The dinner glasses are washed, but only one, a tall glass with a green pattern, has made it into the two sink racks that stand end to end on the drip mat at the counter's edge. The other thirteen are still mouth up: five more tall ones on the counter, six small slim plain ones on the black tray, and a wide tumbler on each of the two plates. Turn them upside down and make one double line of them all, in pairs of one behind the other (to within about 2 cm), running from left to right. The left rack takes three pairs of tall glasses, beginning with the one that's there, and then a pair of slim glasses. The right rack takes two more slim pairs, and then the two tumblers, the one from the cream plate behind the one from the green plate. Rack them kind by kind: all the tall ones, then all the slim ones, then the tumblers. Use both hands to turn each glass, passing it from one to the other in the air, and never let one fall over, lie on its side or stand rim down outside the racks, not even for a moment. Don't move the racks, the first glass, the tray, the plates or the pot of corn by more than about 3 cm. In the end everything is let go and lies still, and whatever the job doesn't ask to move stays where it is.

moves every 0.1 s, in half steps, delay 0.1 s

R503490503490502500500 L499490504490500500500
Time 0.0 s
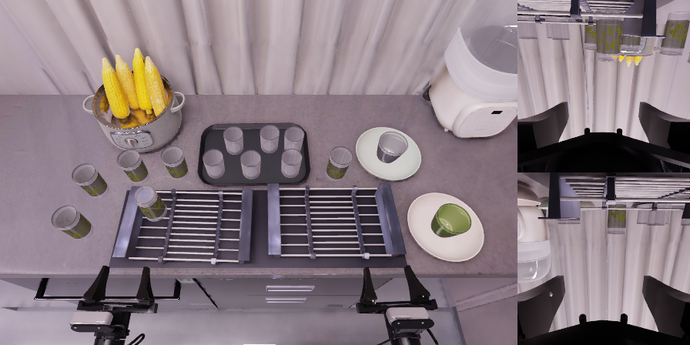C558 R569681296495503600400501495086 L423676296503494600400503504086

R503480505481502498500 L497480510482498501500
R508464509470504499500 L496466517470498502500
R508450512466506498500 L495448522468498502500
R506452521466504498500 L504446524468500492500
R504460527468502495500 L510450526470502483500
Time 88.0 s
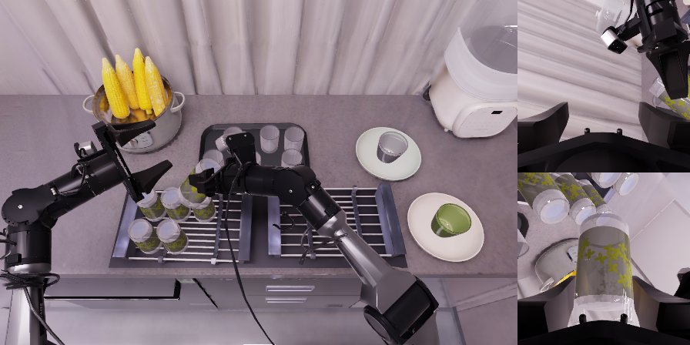C558 R466649333420551532442447438057 L455616338577510563511595471086

R476512463534490471490 L520496539522506518500
R476518465535488469490 L521494538522506518500
R474528471535488469490 L522496536522506518500
R472536477537488471490 L524498535522506518500
R471550492535490472490 L525500533520504519500
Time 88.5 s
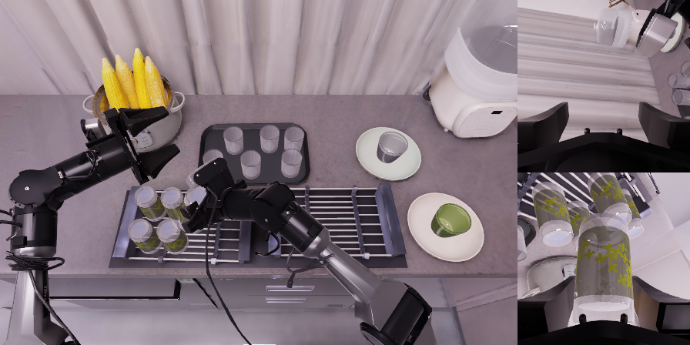C558 R462657321430565531442475422057 L461610340581508558498599489086

R469566503530492473490 L524502530519504518500
R472558516525494479490 L517506529514502514500
R471564526524496483490 L517508529512502510500
R473566530523496488490 L517510529512500510500
R469572532523496488490 L521508528514502511500
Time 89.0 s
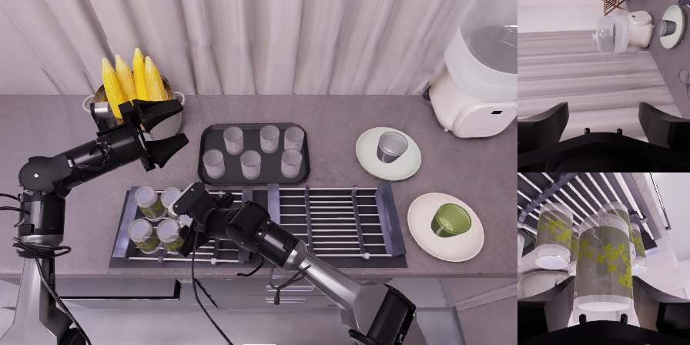C558 R458672318441574532445492417057 L466607341584508554490599502086

R475546531521496494490 L511510527510498510500
R479540529518498499490 L514508530512498510500
R484534526518498507490 L519508528512498510500
R483532525517498508490 L520508529514500511500
R486528520515498504490 L517508529512498510500
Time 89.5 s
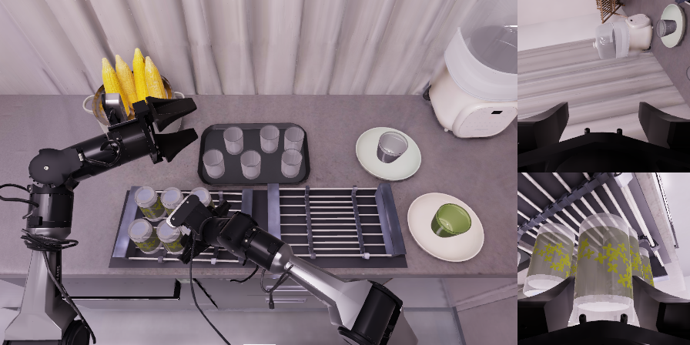C558 R457684319445577532447497415057 L471606341586508551484598511086

R488516518512500504490 L512510530511496509500
R487510516512500504490 L510512529508496506500
R487506516509500505490 L504510529506494505500
R487506516509500505490 L504510529506494505500
R490506515509500505490 L503510528506492505500
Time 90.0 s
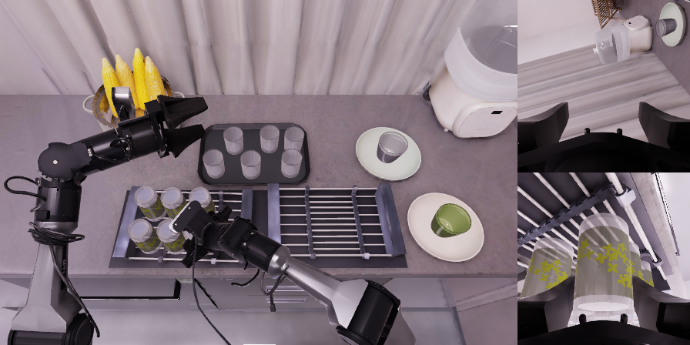C558 R458690319447579531447498415057 L475605342587509548480596519086

R490508515509500505490 L503510528507492503500
R490508515509500505490 L502510530507492503500
R489502517509500505490 L498510532506492502500
R488496518511500506490 L495510532502492501500
R488494518511500506490 L493512531500490500500
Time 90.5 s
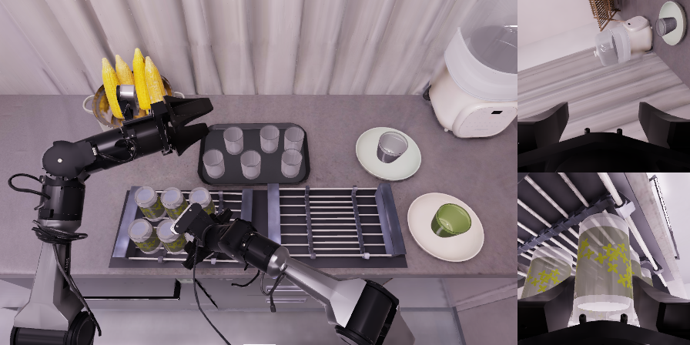C558 R458692318448580530447497415057 L477604342588509547478595522086

R488494518511500506490 L492512529500490500500
R488494518511500506490 L493512528500490500500
R488494518511500506490 L493512528500490500500
R490494515509500505490 L493512525500492500500
R494494511507500503490 L495512519
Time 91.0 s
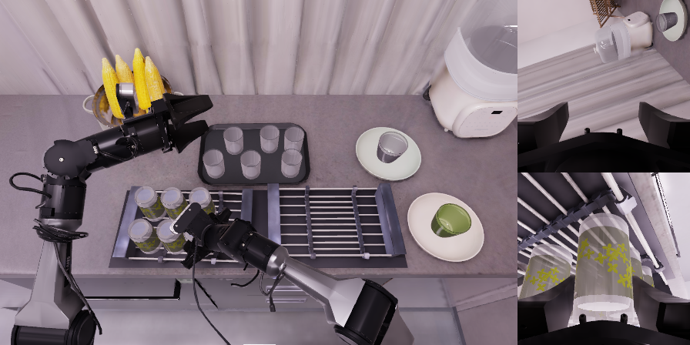C558 R457692320446578532447497416058 L476605344586508550478595522086

R497494507506500502490 L497508510
R499496504 L499504504
R499496502
hold
hold
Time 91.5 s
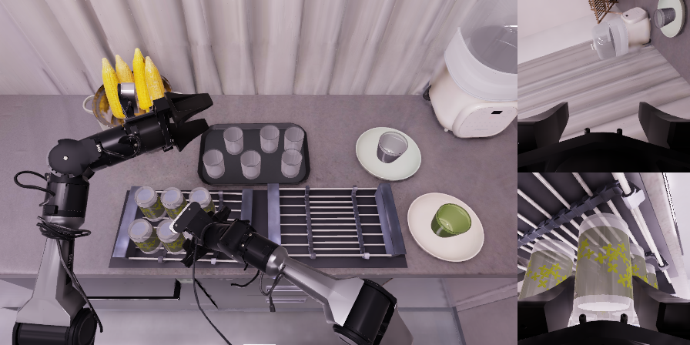C558 R456692321446577533447499415058 L476606346586509551477595522086

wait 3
R500498500500500500514
R500498500500500500514
R500498500500500500510
hold
hold
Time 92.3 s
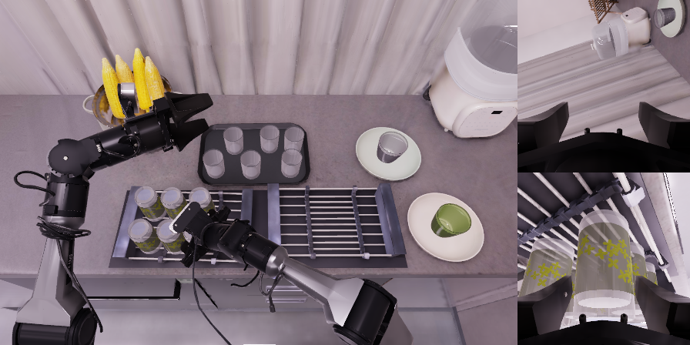C558 R456692321445576534447499415069 L476606346586509551477595522086

hold
R505492497
R509484495
R515466491
R520452488
R537444489495504496500
R553442489494510495500
